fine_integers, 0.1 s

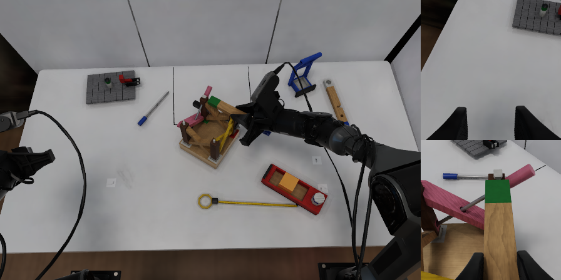R 407 -64 158, 48 72 -50, 83 -56 0, 22. L 240 378 312, 66 20 -72, 29 -96 0, 32. Camera 1 4 861, 43 1 -90, -3 -100 -2
40676,-6380,15753,-21003,-11139,-12051,2184,23972,37794,31203,-27865,-4123,-11183,3184

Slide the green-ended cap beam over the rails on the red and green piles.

41183,-5703,15678,-21109,-11034,-12079,0,23976,37779,31207,-27867,-4125,-11185,3274
